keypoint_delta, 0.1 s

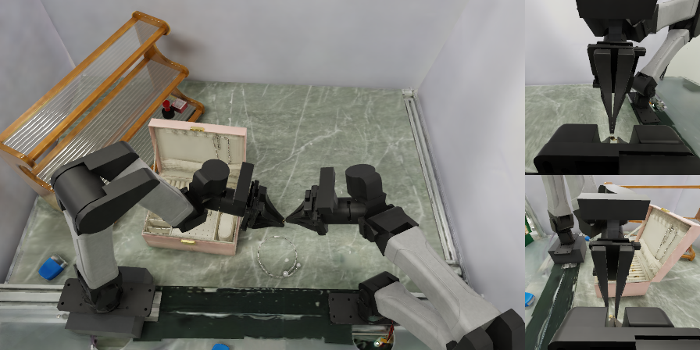R 100 771 347, -91 38 15, 17 1 99, 0. L 75 785 348, 97 16 -16, -16 -3 -99, 9. Camera 922, 4 85 52, 100 -4 0

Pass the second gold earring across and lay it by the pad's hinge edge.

R500500500 L500500500501500504499499495
